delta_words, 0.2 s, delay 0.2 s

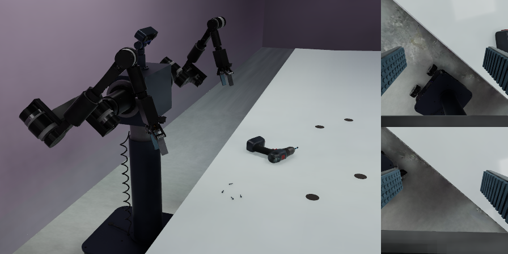R -102 582 1343, 29 95 -8, 33 -18 -93, 84. L 212 584 2284, 27 96 -12, 34 -21 -92, 84. Base. Camera 853, 0 34 94, 100 0 0

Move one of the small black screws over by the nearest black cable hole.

L tipaway 0 B520501500
